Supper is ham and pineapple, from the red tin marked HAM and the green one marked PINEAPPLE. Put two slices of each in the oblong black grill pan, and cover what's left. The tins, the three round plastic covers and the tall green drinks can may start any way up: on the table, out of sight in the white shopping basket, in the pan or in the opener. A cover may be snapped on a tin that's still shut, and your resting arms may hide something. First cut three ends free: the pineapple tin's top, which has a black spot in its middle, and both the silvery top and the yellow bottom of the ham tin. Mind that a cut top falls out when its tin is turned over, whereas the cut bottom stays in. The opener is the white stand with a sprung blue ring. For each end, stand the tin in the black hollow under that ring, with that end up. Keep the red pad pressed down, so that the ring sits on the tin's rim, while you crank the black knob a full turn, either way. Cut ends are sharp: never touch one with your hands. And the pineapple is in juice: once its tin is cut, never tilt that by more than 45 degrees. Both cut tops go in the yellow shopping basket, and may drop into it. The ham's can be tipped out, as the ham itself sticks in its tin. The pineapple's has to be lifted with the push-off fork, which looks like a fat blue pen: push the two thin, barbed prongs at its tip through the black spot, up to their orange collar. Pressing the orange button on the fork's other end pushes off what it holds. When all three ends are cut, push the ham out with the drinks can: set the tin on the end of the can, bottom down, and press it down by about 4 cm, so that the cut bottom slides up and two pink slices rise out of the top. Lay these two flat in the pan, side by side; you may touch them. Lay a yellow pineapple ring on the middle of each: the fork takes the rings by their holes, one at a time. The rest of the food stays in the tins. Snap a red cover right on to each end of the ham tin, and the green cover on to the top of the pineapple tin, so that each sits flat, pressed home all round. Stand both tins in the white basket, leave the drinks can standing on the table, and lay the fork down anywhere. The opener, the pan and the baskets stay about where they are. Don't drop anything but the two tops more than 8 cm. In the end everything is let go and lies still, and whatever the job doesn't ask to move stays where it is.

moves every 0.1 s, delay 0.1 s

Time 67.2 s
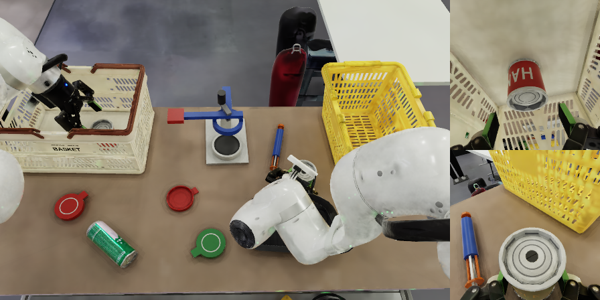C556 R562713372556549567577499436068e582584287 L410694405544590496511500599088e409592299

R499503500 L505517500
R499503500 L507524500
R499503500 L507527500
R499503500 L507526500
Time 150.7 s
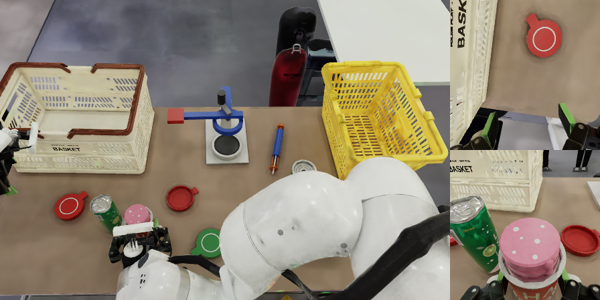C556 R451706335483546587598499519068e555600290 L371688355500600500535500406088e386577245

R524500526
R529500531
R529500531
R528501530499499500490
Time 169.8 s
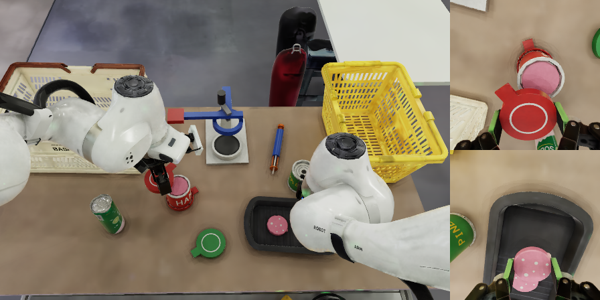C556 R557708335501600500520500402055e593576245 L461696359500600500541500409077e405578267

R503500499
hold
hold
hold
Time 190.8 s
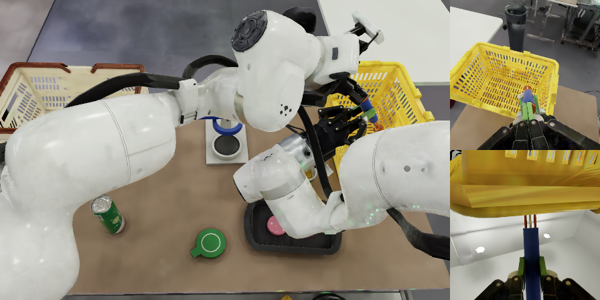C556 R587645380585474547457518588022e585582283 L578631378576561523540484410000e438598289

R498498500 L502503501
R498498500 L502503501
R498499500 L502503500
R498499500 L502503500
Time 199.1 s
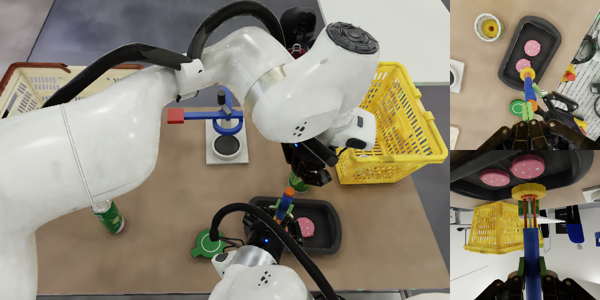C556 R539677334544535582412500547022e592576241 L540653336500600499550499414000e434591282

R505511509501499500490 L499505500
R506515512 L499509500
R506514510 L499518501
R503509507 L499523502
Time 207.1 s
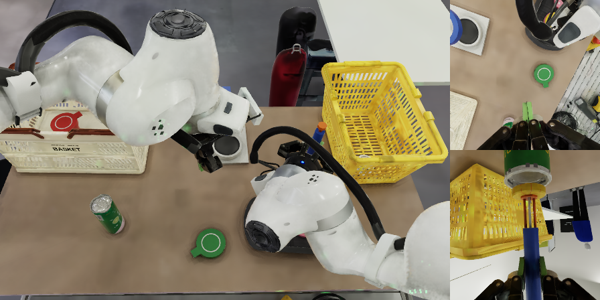C556 R561668371548535581414500551022e594576246 L495649342507600504549500413000e404576256

R493486457499507500490 L562482493503501494500
R492495447500509500490 L564486493504501494500
R492513441500510499490 L565495493504501494500
R491523442501510499490 L564500494503501495500
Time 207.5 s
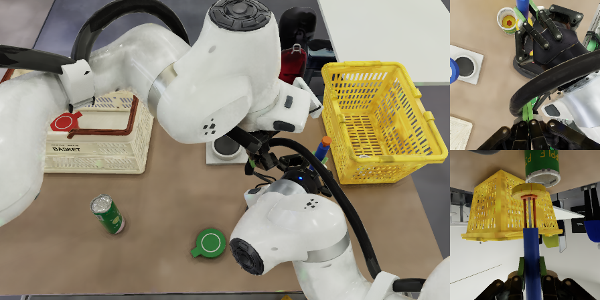C556 R558664354556536575420500560022e596577236 L522642339516598508547499412000e413579265

R493529452501508499490 L564511494502501496500
R493528461500507499490 L562517494502500497500
R496519477500505500490 L555520494502500498500
R497511486500503500490 L547519495
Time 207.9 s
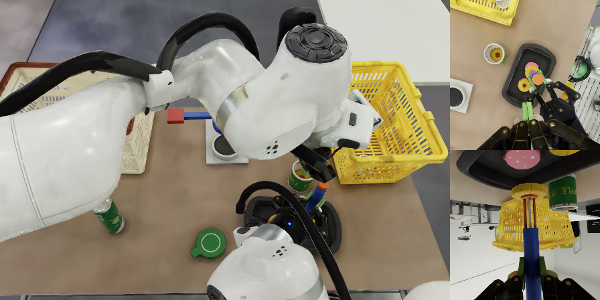C556 R556676335564535569427500568022e593577239 L548647337522597510546499411000e426585275

R499502494 L530512498501500499500
R500499496 L520507499
R500497499 L507501501
R501498499 L502499501
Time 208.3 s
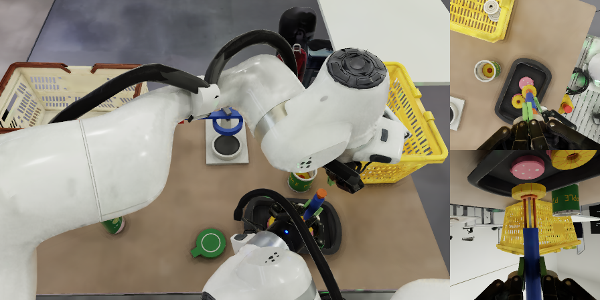C556 R556678333565536568428500569022e592576242 L560653336523597511546499411000e435591280

R501498499
R501498499
R500498499
hold
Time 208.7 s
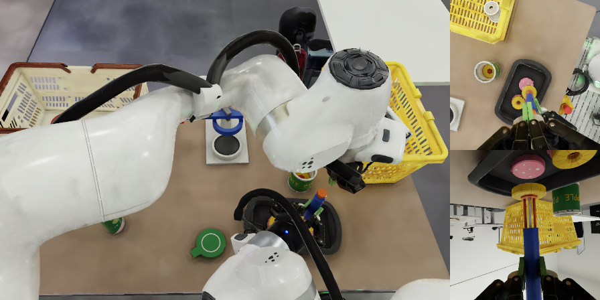C556 R556678333565535567428500569022e592576242 L561653336523597511546499411000e435591280

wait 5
R501502501
R502504502
R505508505
R506512508
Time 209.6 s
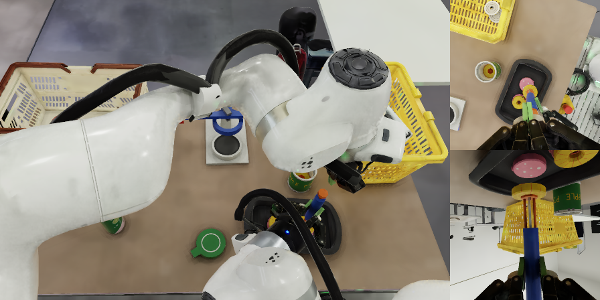C556 R557678333565535567428500569022e592576242 L560653336523597511546500411000e435591280

R507514510 L500504500
R506513509501500500490 L500508500
R504509507 L500517501
R502507504 L501522502
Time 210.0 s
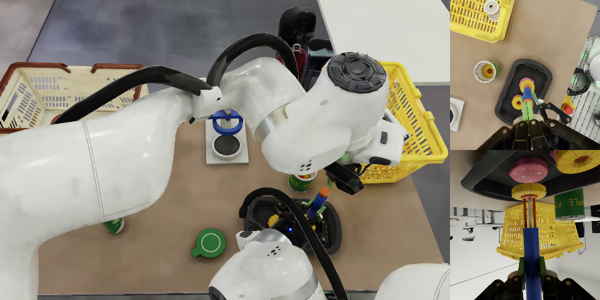C556 R559682336565535567428500570022e590576245 L560655336523597511546500411000e435591280

R500503502 L501524502
R500502501 L501523502
R500502501 L500518501
R500502501 L501516501
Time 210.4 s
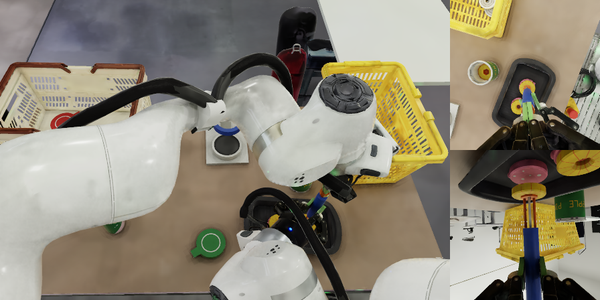C556 R559683336565534567428500570022e589576247 L560664336523597511546500411000e435592281

L501511501
L501508501
R500499502 L500504501
L500504500
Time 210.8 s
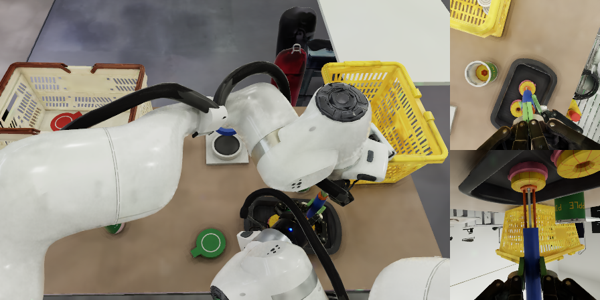C556 R560684336565535567428500570022e589576247 L560668336523597512546500411000e436592281

L499504500
L499504500
L499504500
L500504500
L500504499
L500504499
L499499499
L499494499
L498483498
R500503498 L497473498
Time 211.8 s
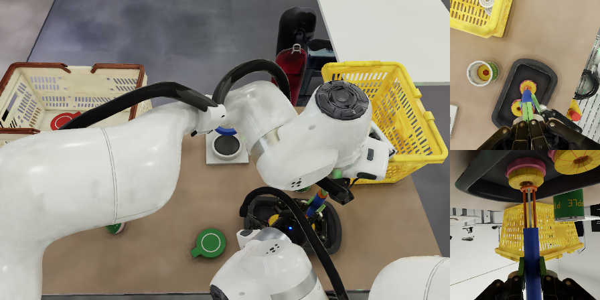C556 R559683337565534568428500569022e589576247 L560665337523596512546500411000e435592281

R501499498 L496467497
R500496498 L495467497
R500490499 L495469496
R500488499 L495471496
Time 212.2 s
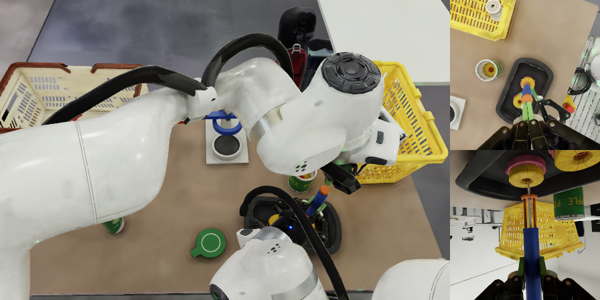C556 R559681337565534568428500569022e590576246 L558652336523597512546500411000e433590279

R501490499 L496479497
R501492498 L497487498
R501498498 L499496498
hold
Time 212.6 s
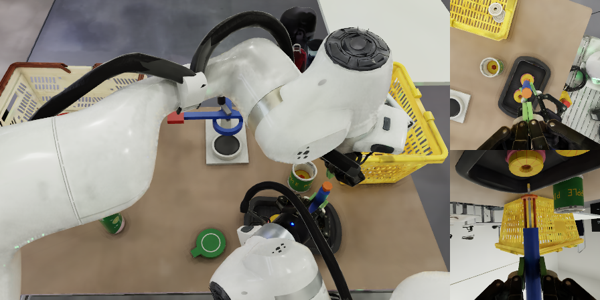C556 R559677337565534568428500569022e592576241 L557644335523597512546500411000e432589278

R500502499
hold
hold
hold
hold
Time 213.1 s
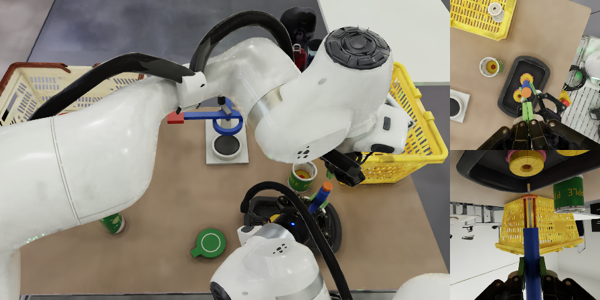C556 R559677337565534568428500569022e592577241 L557644335523597512546500411000e432588277

hold
L493498500
L486496500
L466494498
L453494496
R503502501497501503490 L439497495
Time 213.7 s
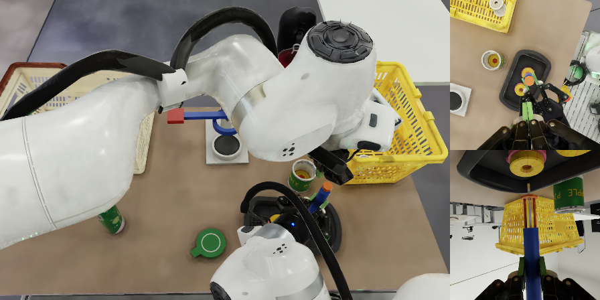C556 R559677337565534568428500569022e593577240 L548642334522597511546500411000e426585273

R506503501494501506490 L433499494
R513503502488502513490 L430502494
R517504500483503519490 L430502494
R522506501478504525490 L432503494
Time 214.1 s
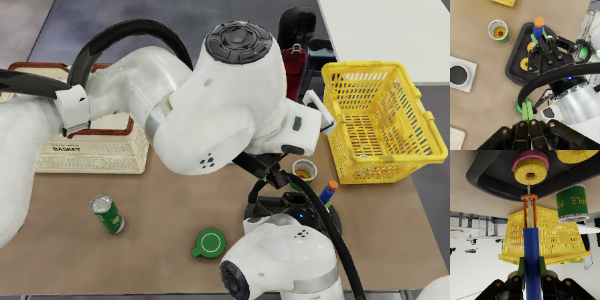C556 R563679337561552560431500572022e598577235 L520641331522597511546500411000e406577256

R525508501476505528490 L432503495
R526509501475505531490 L432502495
R524508501476504531490 L431502494
R524509499478504530490 L439501494
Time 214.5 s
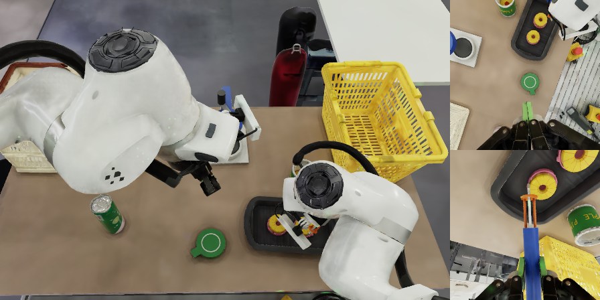C556 R573683338536589529437500578022e612580228 L492641328523597511546500411000e390578238

R525510499479505530490 L447502495
R531512497483507527490 L466502497
R537515495486508523490 L478502499
R543521491490509517490 L492501500
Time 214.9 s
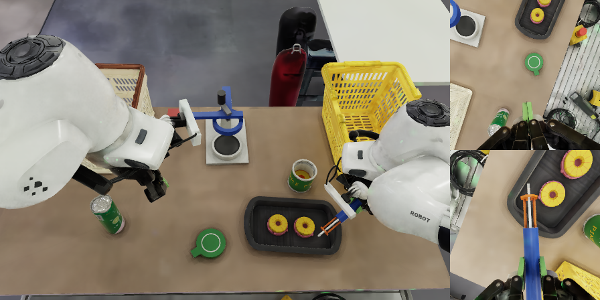C556 R586688337498600499446500584022e621581230 L473641325524597511546499411000e379582227

R547524489493510515490e510501504 L496501501
R550527487495511512490e509501504
R549529488496511512490
R548530489498510508490
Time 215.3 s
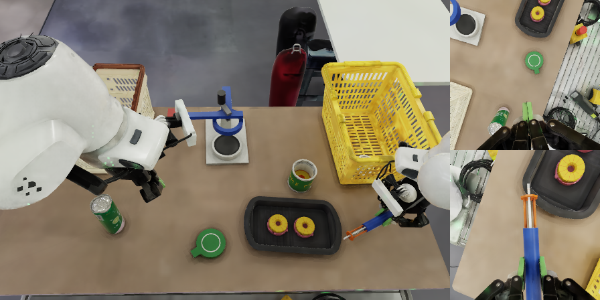C556 R606699332476596489460500592022e625581233 L472641325523597511546499411000e379582226

R545531490499510506490
R533528492500508503490
R524526495500506502490
R511519499
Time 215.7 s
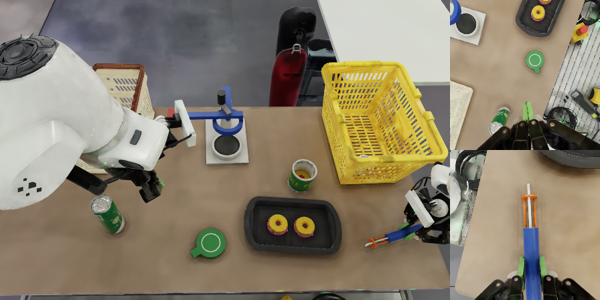C556 R623711328467594491473500596022e625580239 L472641325523597511546500411000e379582226

R504515501
R500509502
R501506502
R501505501
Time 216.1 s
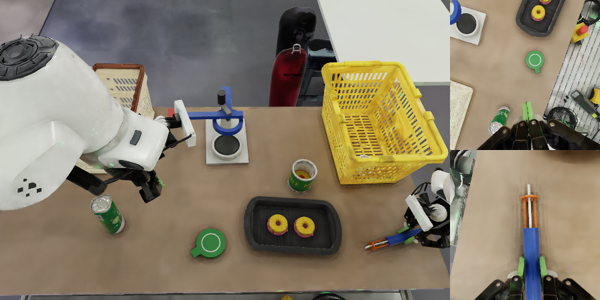C556 R624716328466594491475500597022e624579245 L471641325523597512546500411000e379582226

R501505501
R501505500
R501505500
R501505500
R501505500
R501505500
R501505500
R501505500501500499523 L503507499500502500540
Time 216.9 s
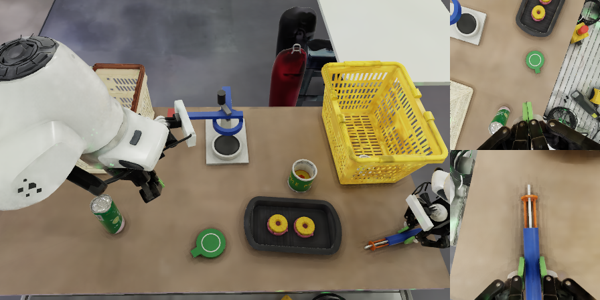C556 R624716328466594491475500597022e624579245 L472641325523597512546500411000e379582226

R501505500501500499523 L505515499500504500540
R501505500501500499523 L512532499500508499540
R501501501500500499515 L518542499500510499540
R502495500500500500506 L522555499499512499540
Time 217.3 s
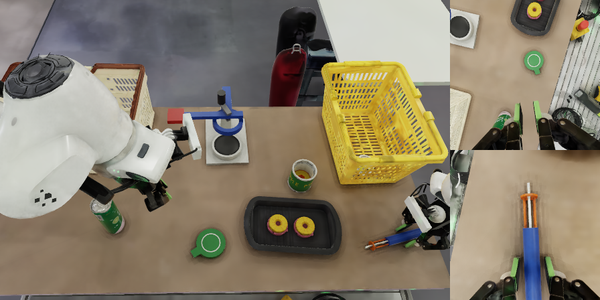C556 R624718328467594492475500597042e624578245 L474650325523597510539501408026e380581228

R502491501 L524559499500514499540
R503481500 L525562499500515499540
R504475501 L524562498500514499539
R505471501 L524560498499514499530
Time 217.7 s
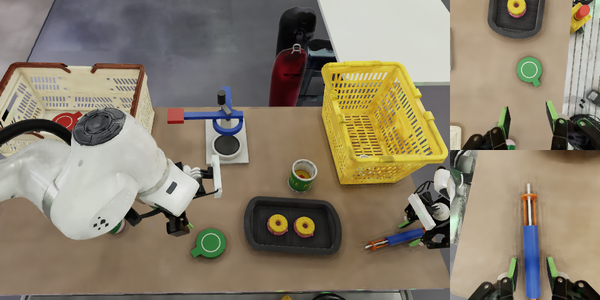C556 R625713329466594492475499597046e624579242 L483675324525597506519501402062e387578240

R504473500 L524560499499514499521
R503480499 L523554500499513499512
R502486499 L520548500500511499500
R501494499 L514530500500508499500
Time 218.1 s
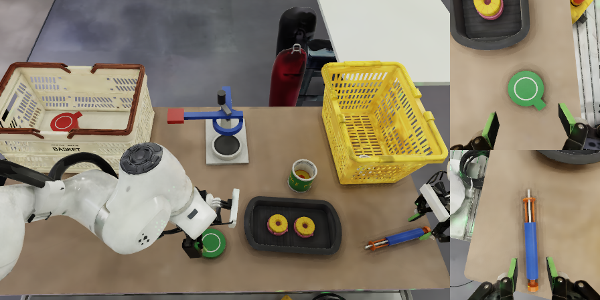C556 R627704329466594492475499597046e625581234 L492700324526597500499500400088e401576255

R500497500 L509519500500505500500
L505506500
L502502501
hold
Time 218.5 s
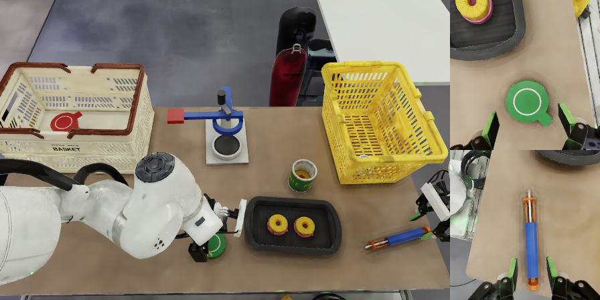C556 R627703329466594492475500597046e624581233 L495707324526597499493501400088e407577261

hold
hold
hold
hold
L501504499
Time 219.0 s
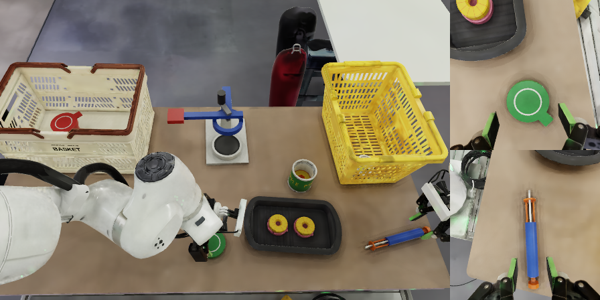C556 R627703329467594492475500597046e624581233 L495707324526597499493501400088e407577261

L502507499
L503516500
L504521501
L504524501
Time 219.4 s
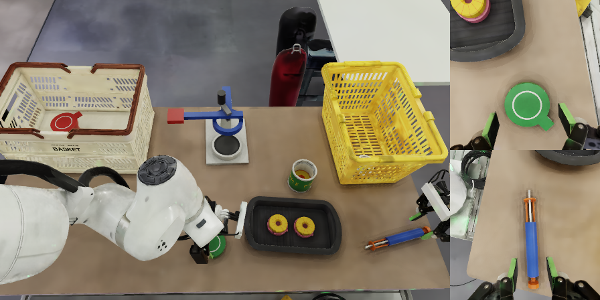C556 R627703329467594492475500597046e624581233 L496711324525597498493500400088e410578263

L504522501
L503515500
L502509500
L502502500
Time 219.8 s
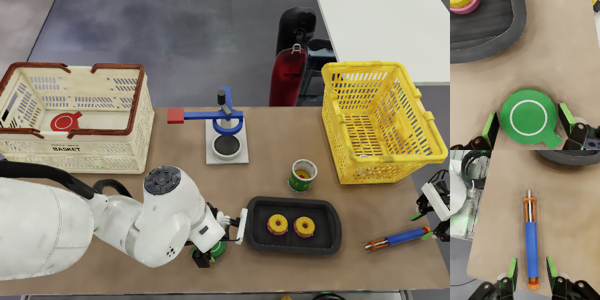C556 R627703329467594492475500597046e624581233 L497719324525597498493500400088e416580268

hold
hold
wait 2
L501501500499500500460
L500500501499500500460
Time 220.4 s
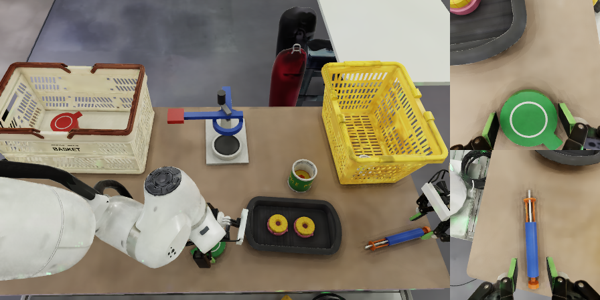C556 R627703329467594492475500597046e624581233 L497719324526597498493500400086e416580268

L500500500500500500460
L499501499500500500460
L500496499500500500460
L499491500500499500460
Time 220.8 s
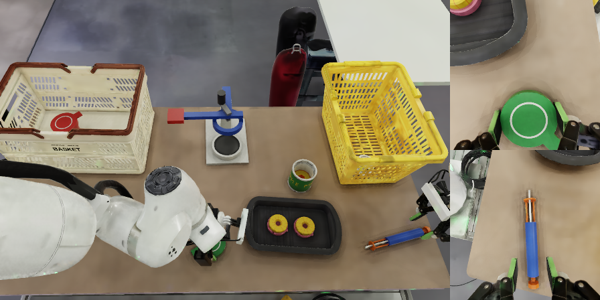C556 R627703329467594492475500597046e624581233 L497719324526597498493500400077e416580268

L503481503500497500490
L505474505500496500490
L517473511500490501490
L526474517500483501490
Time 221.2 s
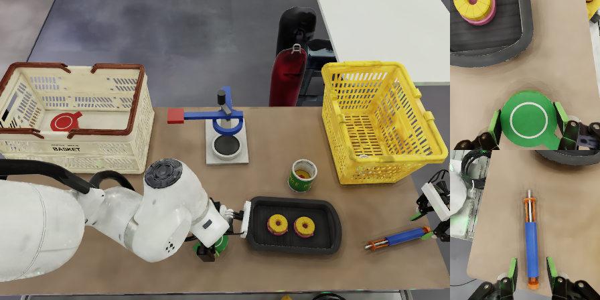C556 R627703329467594492475500597046e624581233 L500711325527596500499500400077e413579266

L538479523500478501490
L543482526499475500490
L546484528500473501490
L546483529500472501490
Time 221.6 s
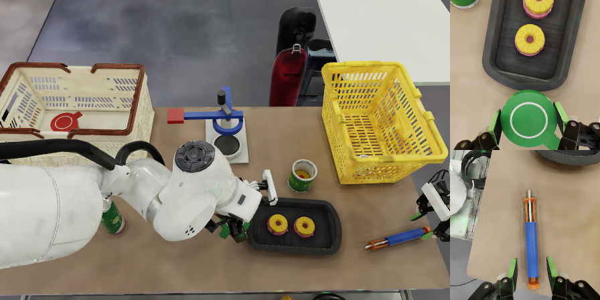C556 R627703329467594492475500597046e624581233 L515702335526596508532499405077e418581269

L546482530501472502490
L546482530500473501490
L546483530500473501490
L545482529500473501490
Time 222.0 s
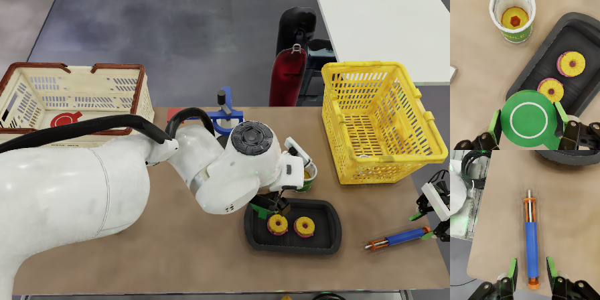C556 R627703329467594492475500597046e624581233 L534695348520596517568498427077e430587276

L540484527501476502490
L536485523501478502490
L524490517501485501490
L515492512501491501490
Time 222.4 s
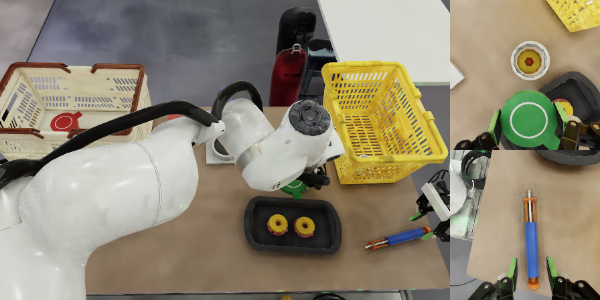C556 R627703329467594492475500597046e624581233 L549689358513597522589499454077e443596280

L505496506500496500490
L501498503
hold
hold
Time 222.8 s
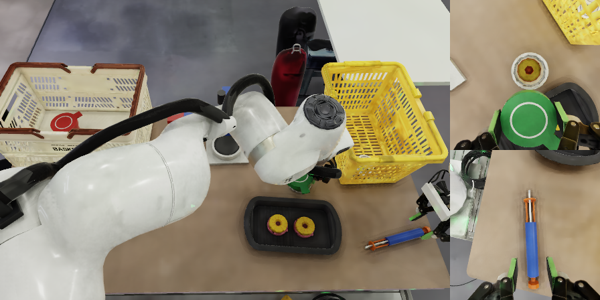C556 R627703329467594492475500597046e624581233 L552688360511597523591500459077e447600282

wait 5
L504502505
L509506510
L517513521
L523518527
L521518525
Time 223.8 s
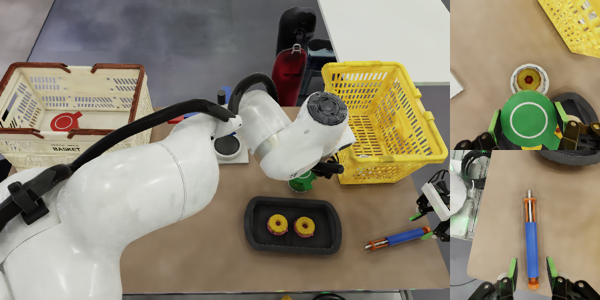C556 R627703329467594492475500597046e624581233 L556691366511597524591499458077e450605285

L516517518
L508511508
L503507503
L500503499
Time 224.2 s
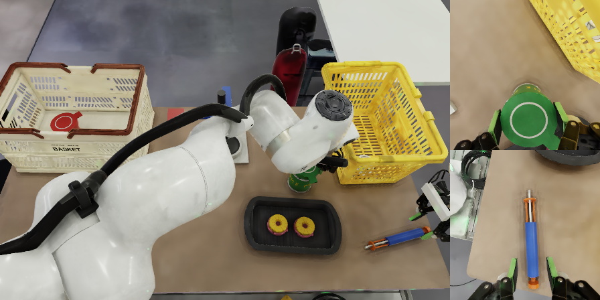C556 R627703329467594492475500597046e624581233 L561698373511597523591500458077e456616290

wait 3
L499502500
L499503500
L499506500
L500507500
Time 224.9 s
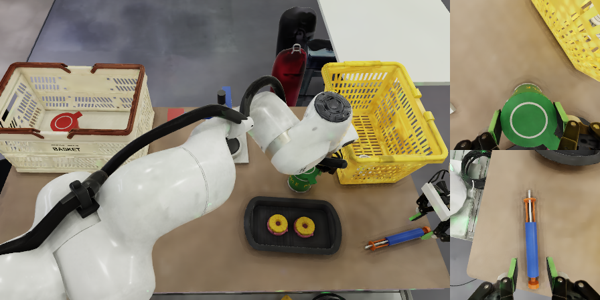C556 R627703329467594492475500597046e624581233 L561699372511597523591500458077e456617290

L500506500
L501504501
L500503501
L500502501
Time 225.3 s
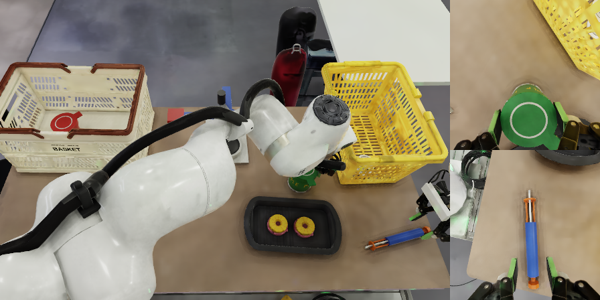C556 R627703329467594492475500597046e624581233 L561701372511597523591500458077e456617290

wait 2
L500502500
L500504500
L500506500
L500508500
L500508500
L500505500
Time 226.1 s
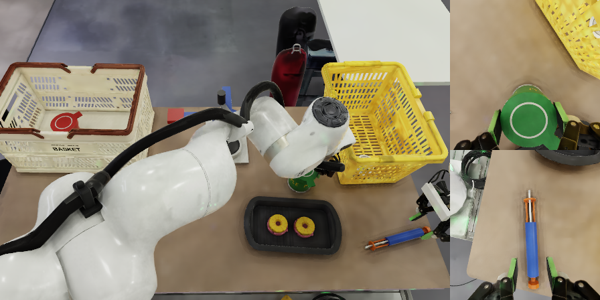C556 R627703329467594492475500597046e624581233 L561703372511597523591499459077e457617290

L500505500
L500505500
L500505500
L500505500
L500505500
L500505500
L500505500
L500505500
L500504500
L500502500
L500494500
L500487500
L496474501
L492465502
L480458506500499500490
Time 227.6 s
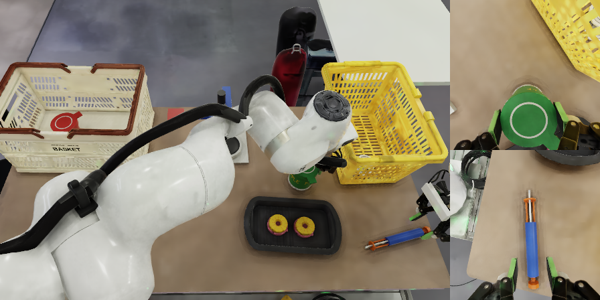C556 R627703329467594492475500597046e624581233 L560696373511597523591499459077e455615290

L471457508500498500490
L459455511500497500490
L454453512500496500490
L451453513500496500490
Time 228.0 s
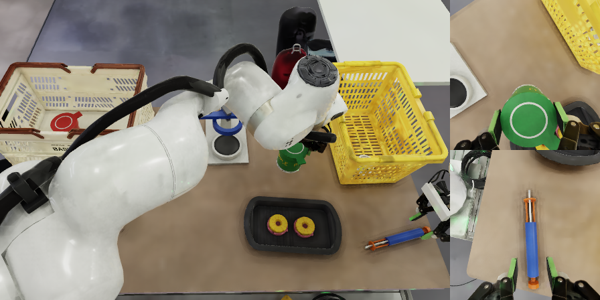C556 R627703329467594492475500597046e624581233 L547678377510597524593499463077e446603287

L452454512499497500490
L453455512499497500490
L453454513500497500490
L451457513500497500490
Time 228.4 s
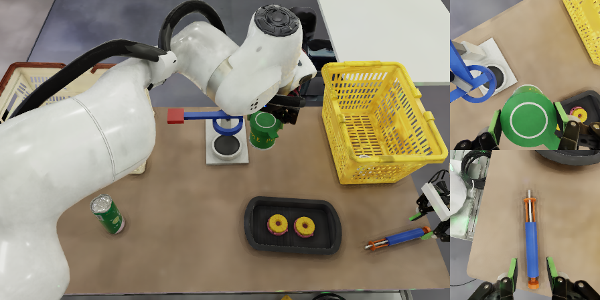C556 R627703329467594492475500597046e624581233 L526658382509597524595499468077e434592283

L448461513500496501490
L445469515500496500490
L443473517500496500490
L439478517500496500490
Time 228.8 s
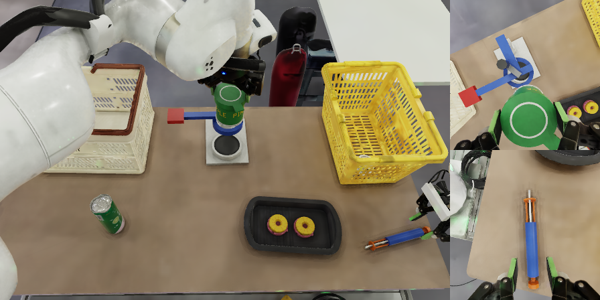C556 R627703329467594492475500597046e624581233 L504643388507597525597499474077e422585279

L438480517500495500490
L439483516500495500490
L439483517500496500490
L439490518500496500490
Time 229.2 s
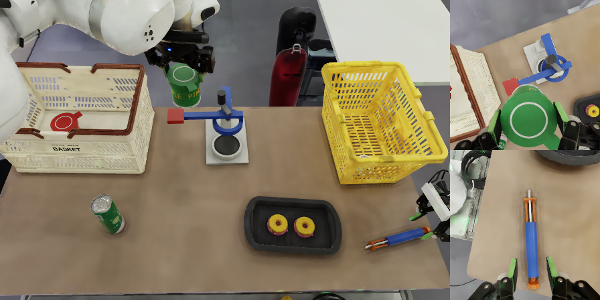C556 R627703329467594492475500597046e624581233 L477635395505597525598500482077e412581276

L439496517500496500490
L440509516500496500490
L442514518500495499490
L442521518500495499490
